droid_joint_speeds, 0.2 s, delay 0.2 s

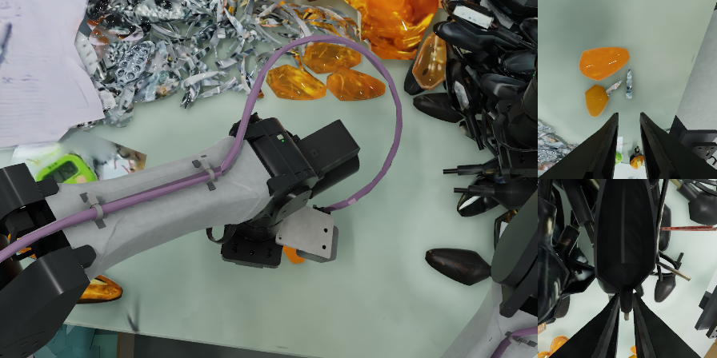R joints -15 121 99 -74 10 69, 359 -354 91, -14 -15 -98, -98 -11 16, 16. L joints -50 105 76 -62 0 40, 212 -22 85, -1 1 -100, -100 0 1, 27. Camera 4 -3 839, 36 -4 -93, 13 -99 9

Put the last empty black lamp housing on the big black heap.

[0.00, 0.00, 0.00, 0.01, 0.01, -0.01, 1.00, 0.00, 0.04, -0.09, 0.12, 0.00, 0.01, 0.70]
